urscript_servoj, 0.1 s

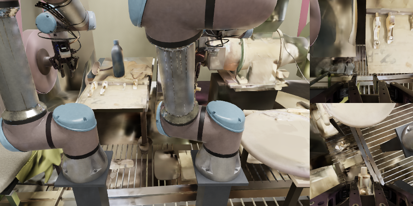R joints 73 -116 132 -105 -90 -85, 311 -183 174, -1 1 -100, -93 36 2, 28. L joints 97 -88 111 -115 -90 -172, 459 421 172, 1 0 -100, -1 -100 0, 40. Camera -564 -15 565, 88 0 -48, 0 -100 -1
servoj([1.2809, -2.0244, 2.3081, -1.8351, -1.5768, -1.4802]) # right
rq_move(173) # right
servoj([1.6961, -1.5286, 1.9448, -2.0001, -1.5736, -2.9976]) # left
rq_move(139) # left

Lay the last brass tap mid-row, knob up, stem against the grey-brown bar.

servoj([1.6344, -1.8288, 2.2103, -1.9592, -1.5723, -1.5078]) # right
rq_move(255) # right
rq_move(137) # left
